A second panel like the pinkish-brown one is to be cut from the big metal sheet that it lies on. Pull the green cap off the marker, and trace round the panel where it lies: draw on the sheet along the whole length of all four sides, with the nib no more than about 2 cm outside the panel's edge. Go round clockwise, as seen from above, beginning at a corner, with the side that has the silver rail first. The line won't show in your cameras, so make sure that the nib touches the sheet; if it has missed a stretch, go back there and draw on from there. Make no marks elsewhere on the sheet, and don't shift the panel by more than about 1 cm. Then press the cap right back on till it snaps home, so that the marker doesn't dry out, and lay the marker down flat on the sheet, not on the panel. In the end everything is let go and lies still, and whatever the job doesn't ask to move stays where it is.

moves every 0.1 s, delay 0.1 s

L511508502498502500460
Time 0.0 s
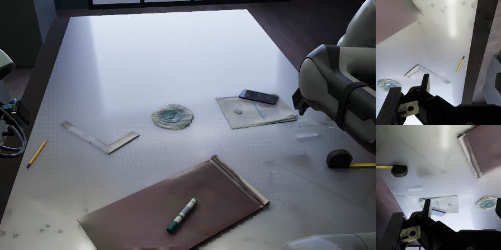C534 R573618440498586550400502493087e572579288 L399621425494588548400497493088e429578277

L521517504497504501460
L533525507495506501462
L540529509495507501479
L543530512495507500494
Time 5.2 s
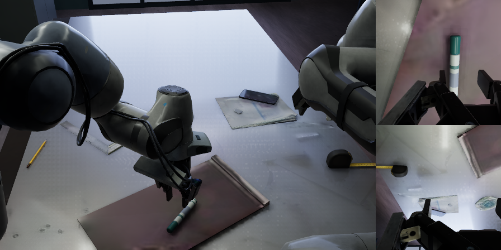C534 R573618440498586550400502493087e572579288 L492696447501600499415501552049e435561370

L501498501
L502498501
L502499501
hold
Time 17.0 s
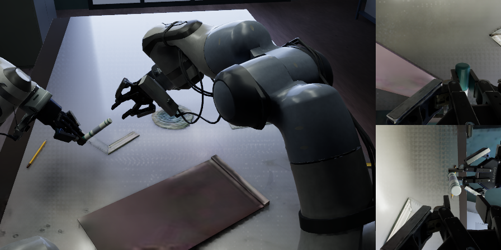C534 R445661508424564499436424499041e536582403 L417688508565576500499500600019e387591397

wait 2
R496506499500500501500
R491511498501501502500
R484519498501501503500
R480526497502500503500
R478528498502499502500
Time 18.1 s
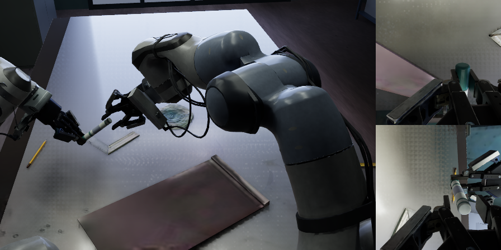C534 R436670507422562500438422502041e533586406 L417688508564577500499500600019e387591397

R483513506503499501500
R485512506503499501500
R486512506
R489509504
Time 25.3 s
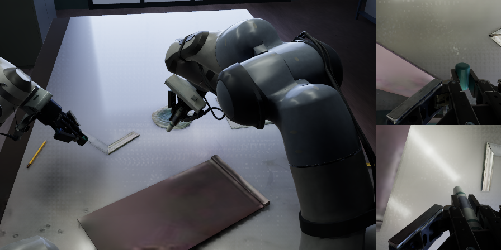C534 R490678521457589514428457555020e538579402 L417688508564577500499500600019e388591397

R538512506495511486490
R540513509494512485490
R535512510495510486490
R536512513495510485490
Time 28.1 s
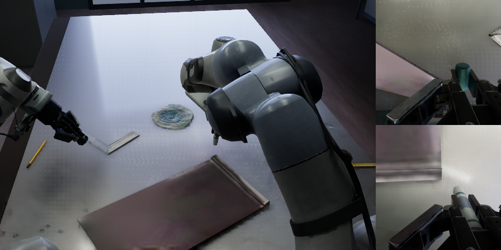C534 R525696529496600506446493584020e534592411 L417688508565576501499500600019e387591397

hold
hold
hold
hold
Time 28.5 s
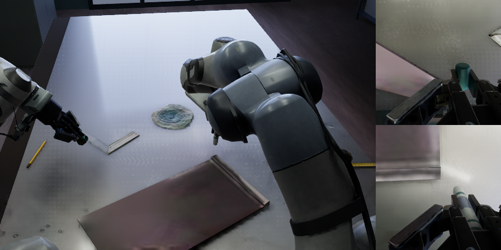C534 R525696529496600506446493584019e535593412 L417688508565576501499500600019e387591397

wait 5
R500504500501500499490
R500510501501501497490
R500515500501501497490
R499519499
R499521498
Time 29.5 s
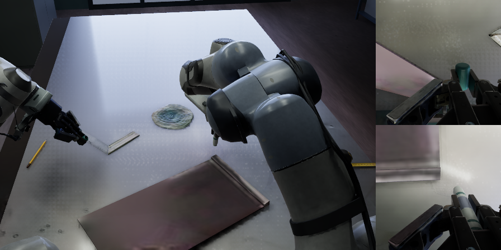C534 R525698529497600506447493584019e534594412 L417688508565576500499500600019e387591397

R500520497
R501516496
R502512494
R503506492
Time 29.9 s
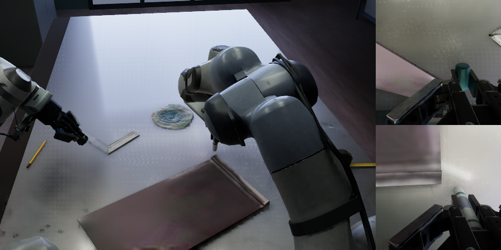C534 R524703529498600506446494584019e534596413 L417688508565576500499500600019e387591397

R503502490
R503501487
R502499484
R501500482502499501490
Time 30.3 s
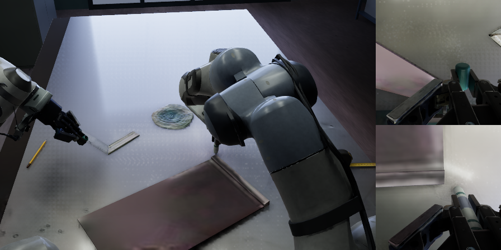C534 R525705528499600507447494585019e533596413 L417688508565576500499500600019e387591397

R500499481
R500499481502499502490
R501500481502499502490
R502502482502498502490
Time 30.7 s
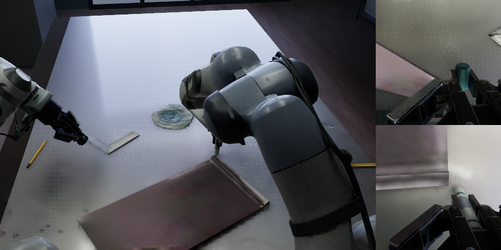C534 R526706527499600509448492585019e533594411 L417688508565576500499500600019e387591397

R504504482502498503490
R503504483501498503490
R502504483500498502490
R501504485499498502490
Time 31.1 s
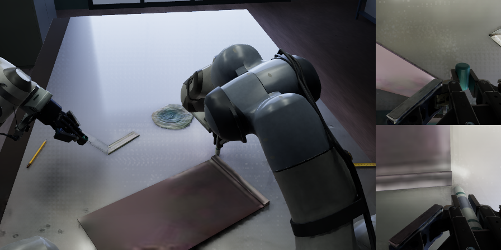C534 R527706525498599512448489585019e533591410 L417688508565576500499500600019e387591397

R500504486499498502490
R500504487499497502490
R500504487499497502490
R499504488499498502490
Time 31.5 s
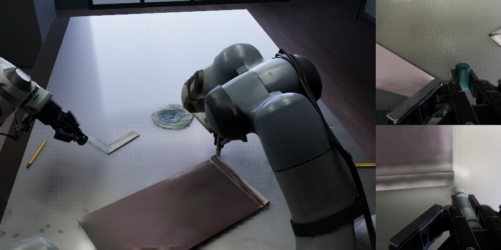C534 R527706525498599512447489584019e534591409 L417688508565576500499500600019e387591397

R499504489
R499504492
R499504494
R499504495
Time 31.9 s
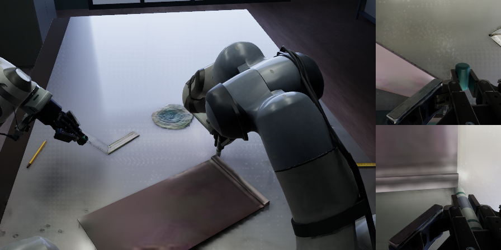C534 R527706523496599511447488584019e534589409 L417688508565576500499500600019e387591397

R500504497
R500503497
R500503497
R500503497
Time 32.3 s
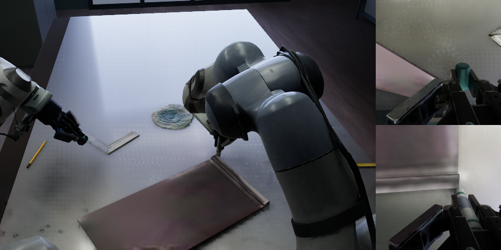C534 R527706522496599512447488584019e534589408 L417688508565576500499500600019e387591397

R500503498
R500503498
R500503498
R500503498
R500503498
R500503498
R505503500500500501490
R511502502501500501490
R513502497503500502490
R515503492504500502490
R517503486505500502490
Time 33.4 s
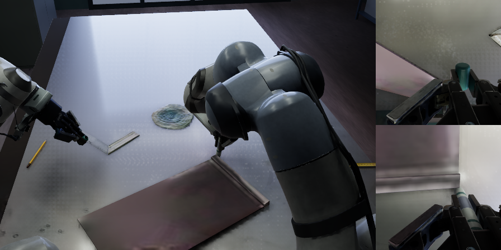C534 R528706522494599513447486583019e534588408 L417688508565576500499500600019e387591397

R517503481505500502490
R516503478504500502490
R516503476502500502490
R515503475
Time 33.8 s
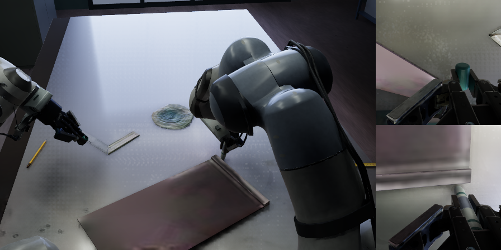C534 R533706517492598519447480582019e536583404 L417688508565576500499500600019e387591397

R514503476
R513503477
R513503478
R513503478
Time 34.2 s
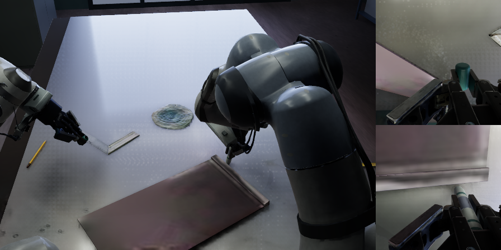C534 R537706511492598519447479583019e538578401 L417688508565576500499500600019e387591397

R514503479
R514503479
R514502479
R514502479
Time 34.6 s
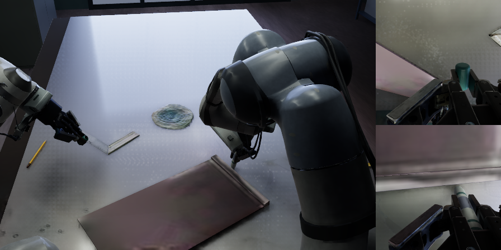C534 R540706506491598519447479583019e540575399 L417688508565576500499500600019e387591397

R515502479
R515502479
R515502479
R516502479
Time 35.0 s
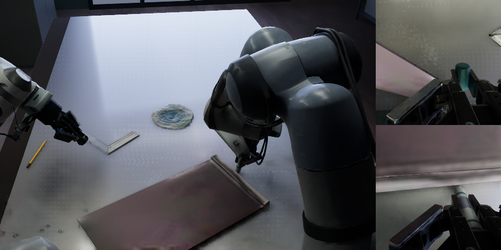C534 R543706500491598519447479583019e542572396 L417688508565576500499500600019e387591397

R516502480
R516502480
R516502480
R516502480
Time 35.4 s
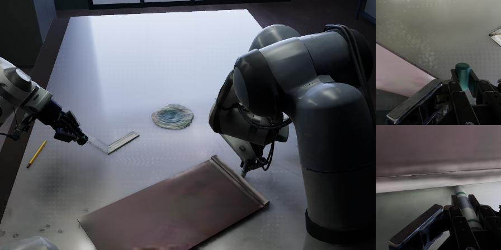C534 R547706494491598519447479583019e545569393 L417688508565576500499500600019e387591397

R516502480
R517502480
R517502480
R518502480
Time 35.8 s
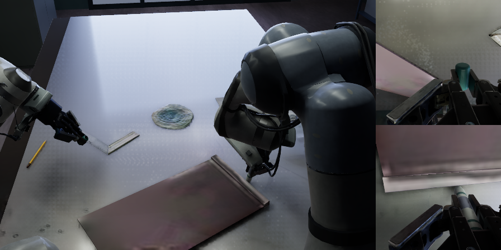C534 R550706488491598519447479583019e547567391 L417688508565576500499500600019e387591397

R518501480
R518501480
R517501480499500499490
R515501480498500499490
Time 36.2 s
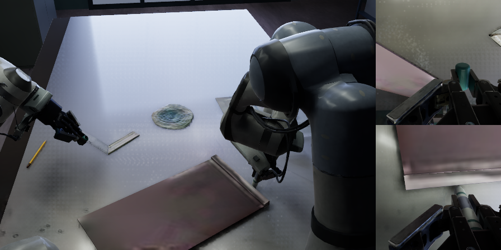C534 R554706482491598519447479583019e550564388 L417688508565576500499500600019e387591397

R514501479496500498490
R514501480495499497490
R515500480494499496490
R514500480493500495490
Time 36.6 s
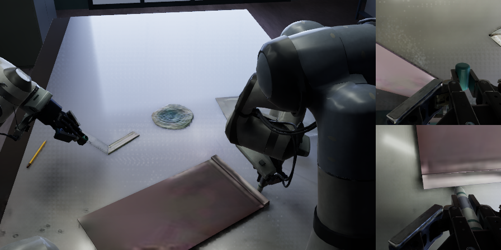C534 R558706476492598516447482583020e552562385 L417688508565576500499500600019e387591397

R514500481493501495490
R513500483493501496490
R513500485493501496490
R513499487493501496490
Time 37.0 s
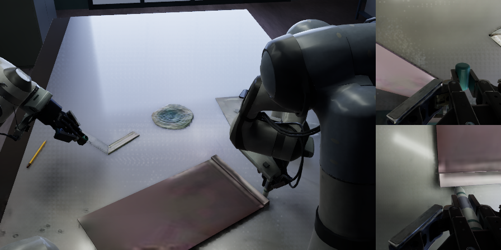C534 R561706471495599512446487583019e553561383 L417688508565576500499500600019e387591397

R512498488493501495490
R512498486494501495490
R511498485494501496490
R509498487496502496490
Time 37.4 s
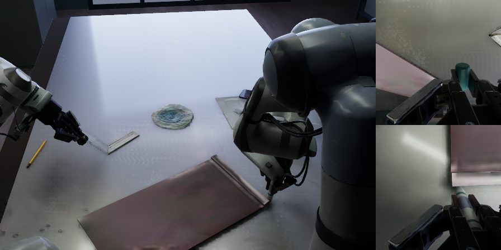C534 R563706468497600507445492583019e554560381 L417688508565576500499500600019e387591397

R509500488496502497490
R509502490497502497490
R509504491497501497490
R510506490497501497490
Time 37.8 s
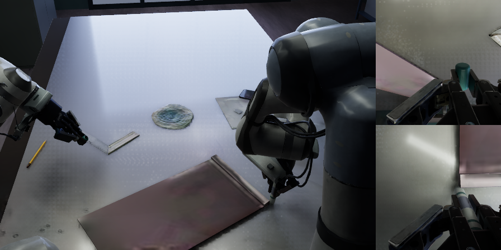C534 R564706465498600506446494584019e555560380 L417688508565576500499500600019e387591397

R510507490496501496490
R510507490497478496490
R510506490498455495490
R510506491498436495490
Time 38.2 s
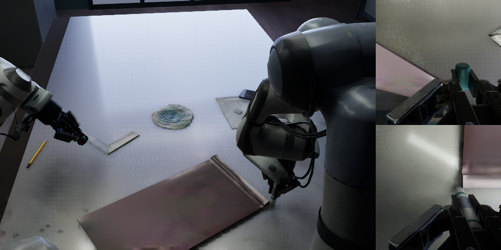C534 R564706465498600505438495578019e555559380 L417688508565576500499500600019e387591397

R511507492499428495490
R510507493499427495490
R510507495499446495490
R510507496500444495490
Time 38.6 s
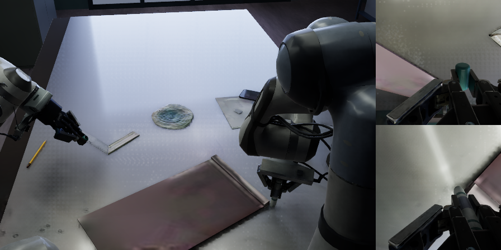C534 R565706463497600505402496521019e558559379 L417688508565576500499500600019e387591397

R509507497500440495490
R509507498500452496490
R510507499500447496490
R509507500499462496490
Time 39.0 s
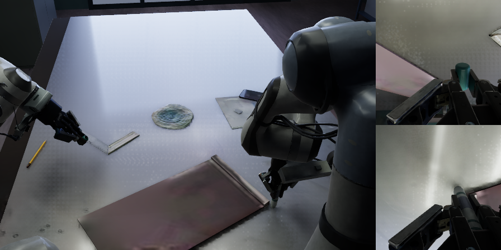C534 R565706463496600505406497467019e560558379 L417688508565576500499500600019e387591397

R509507500497476495490
R508507500497489496490
R508507500497494496490
R508507501497496497490
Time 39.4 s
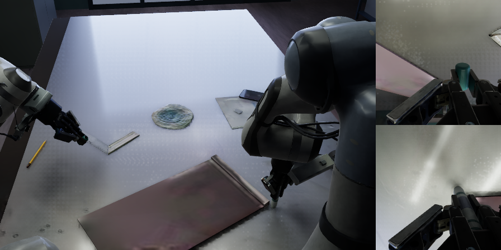C534 R565706462496600505416499446019e561558379 L417688508565576500499500600019e387591397

R508507501497497497490
R508507501497497497490
R509506501497498497490
R509506501497498497490
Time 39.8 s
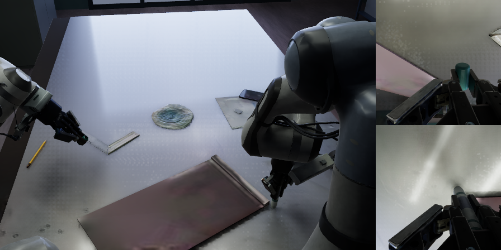C534 R565706462496600505417499445019e561558379 L417688508564576500499500600019e387591397

R509506501497498497490
R509506501497498497490
R509506501497498497490
R509506501497498497490
R509506501497498497490
R509506501497498497490
R504502503499498494490
R499497506501498491490
R493496504503500490490
R488496501504501490490
R484496499505501492490
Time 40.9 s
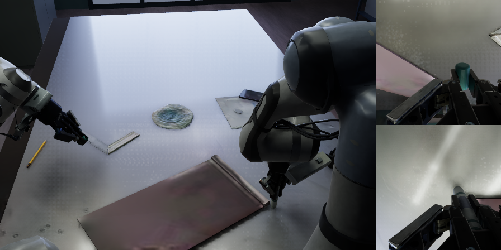C534 R564706462502600505418505442019e560558378 L417688508564576500499500600019e387591397

R482496497505501492490
R482496496506501493490
R483496496506502494490
R483496497505502495490
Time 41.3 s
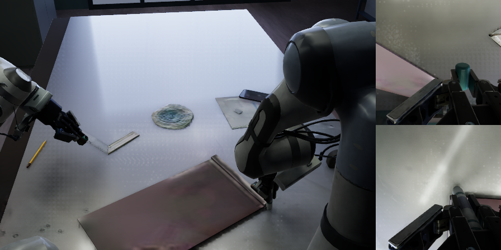C534 R558706459510599509420514442019e559557376 L417688508564576500499500600019e387591397

R483496498505502495490
R484496499504501496490
R484496499504501497490
R484495499504501498490
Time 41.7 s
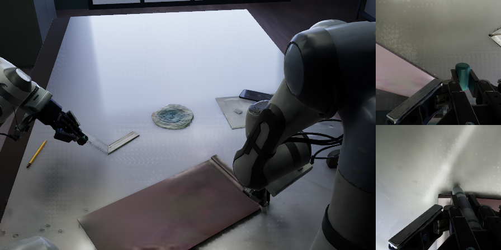C534 R554706457513598511420518443019e559557374 L417688508564576500499500600019e387591397

R485495498504502498490
R484495496503502498490
R483495495503502499490
R480495493502502499490
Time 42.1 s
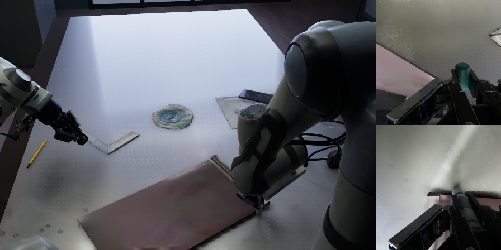C534 R550706454514598512420519443019e559556373 L417688508564576500499500600019e387591397

R479495492
R477495492
R476495492502501498490
R476495492502501498490
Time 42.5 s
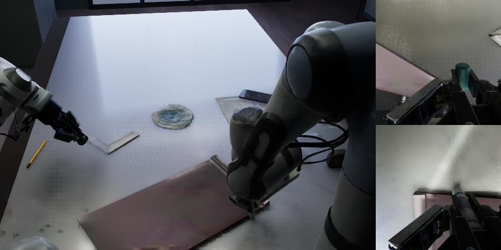C534 R544706450514598512420519443019e559556371 L417688508564576500499500600019e387591397

R477495493503501498490
R478495493503502499490
R478495494503502499490
R477495493502502499490
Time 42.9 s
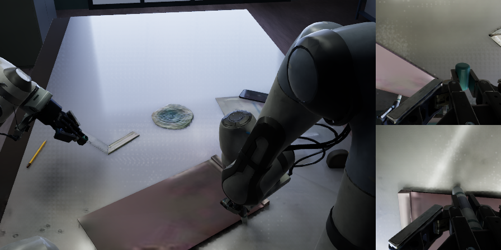C534 R538706446514598513420519443019e558556370 L417688508564576500499500600019e387591397

R477495493502501498490
R477495494502501498490
R477495494503502499490
R477495494503502499490
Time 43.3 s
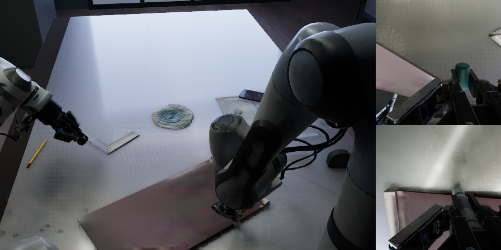C534 R532706442515598512420519443019e558555368 L417688508564576500499500600019e387591397

R476495494503502499490
R476495494503501499490
R475495494503502499490
R475495494503502499490
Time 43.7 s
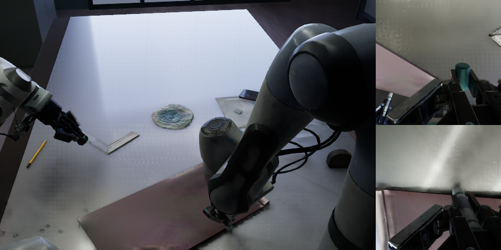C534 R527706438515598512420519442019e557555367 L417688508564576500499500600019e387591397

R475495494503502499490
R474495494503502499490
R474495495503502500490
R472495495503502500490
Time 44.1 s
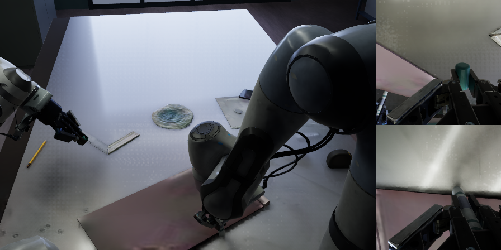C534 R521706434515598512421519442019e556555366 L417688508564576500499500600019e387591397

R471495495503503500490
R471495496503503500490
R471496498503503500490
R473499500503503500490
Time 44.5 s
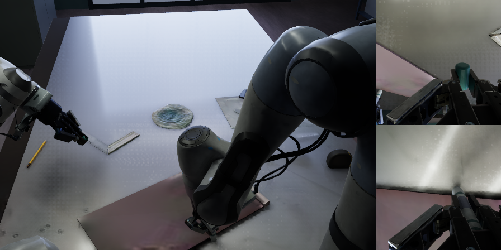C534 R515706430515598512421520442019e555555365 L417688508564576500499500600019e387591397

R475502502503503500490
R475503501503503500490
R475504501502504500490
R475505500502503500490
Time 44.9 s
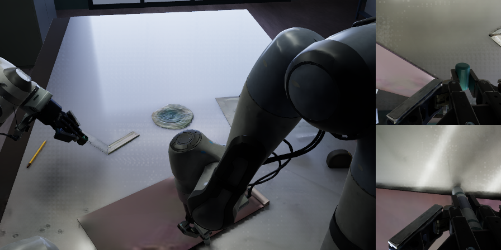C534 R511706427515598513421520442019e554555364 L417688508564576500499500600019e387591397

R476506501502503500490
R478506502502504500490
R479507502502504500490
R481507504502504500490
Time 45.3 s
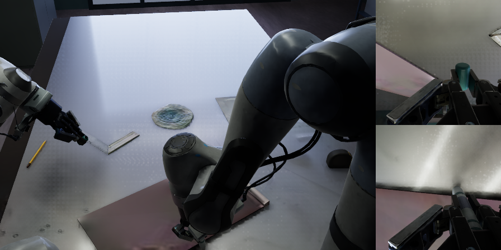C534 R507706425515598514421520442019e553555364 L417688508564576500499500600019e387591397

R485507503501503499490
R490507502501503499490
R491507503501503499490
R492507504501504500490
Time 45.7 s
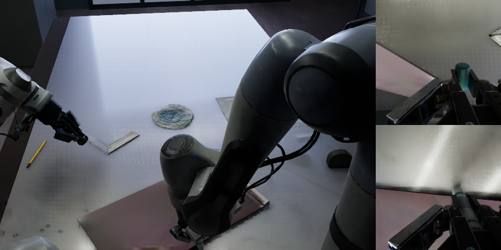C534 R506706424515598514421520442019e553555364 L417688508564576500499500600019e387591397

R492507504501504500490
R492507504501504500490
R492507504501504500490
R492507504501504500490
R492507504501504500490
R492507504501504500490
R492507504501504500490
R492507504501504500490
R492507504501504500490
R492507504501504500490
R492507504501504500490
R492507504501504500490
R489504504501503500490
R487501505501503500490
R484502502501503500490
R480502499501503500490
R476504496502503500490
R472506494502504500490
R469506492502504500490
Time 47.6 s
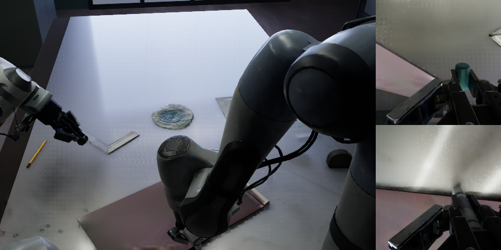C534 R504706422515598514421520441019e552555363 L417688508564576500499500600019e387591397

R467507492501503500490
R466506493501503500490
R466506494501504500490
R465506495501504500490
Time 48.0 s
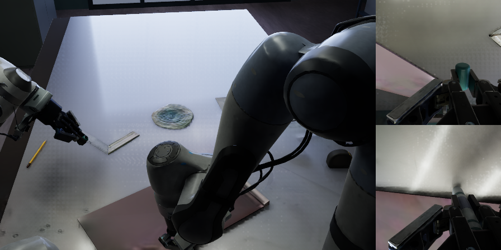C534 R499706417515598514422520441020e551555362 L417688508564576500499500600019e387591397

R465506495501504500490
R464506496502504500490
R463506496502504500490
R462506495502504500490
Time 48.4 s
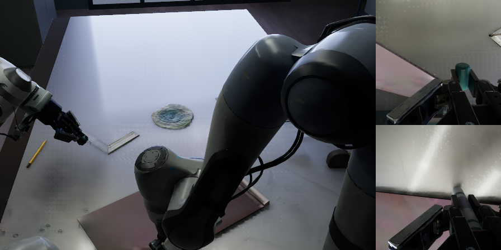C534 R494706413515598514421520442019e549555362 L417688508564576500499500600019e387591397

R462506495501503500490
R461506495501503501490
R461506495501504501490
R461507495501504501490
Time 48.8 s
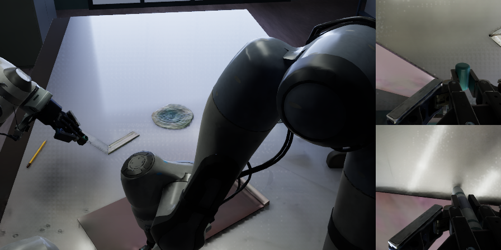C534 R488706409516598514422521441019e546556361 L417688508564576500499500600019e387591397

R461507494501504501490
R460507494502504501490
R460507493502504501490
R460507493501504501490
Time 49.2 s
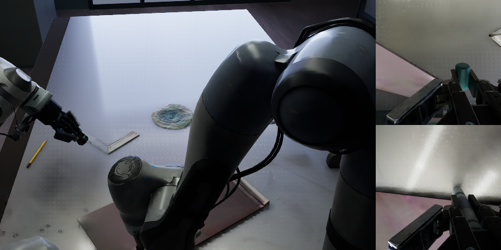C534 R482706405516598514422521441019e544556361 L417688508564576500499500600019e387591397

R460506493501504502490
R460506493500504503490
R460507493500504503490
R459507494499504504490
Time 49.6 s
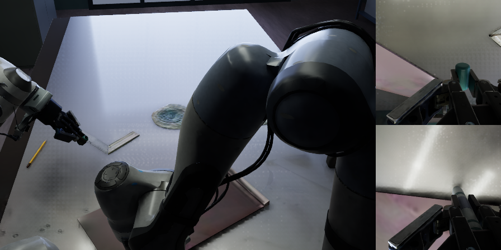C534 R477706401516598514422521441019e541557361 L417688508564576500499500600019e387591397

R458507494499504505490
R459507494498504506490
R459507495498503507490
R461507496498503507490
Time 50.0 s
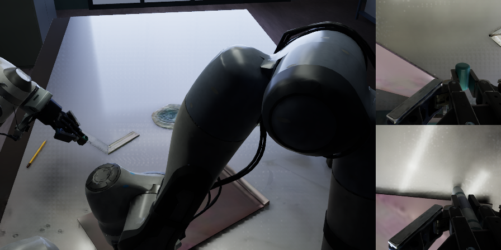C534 R471706397513598511420518442019e539558361 L417688508564576500499500600019e387591397

R462507497497502508490
R464507498497501508490
R465507499497501508490
R466506500497501507490
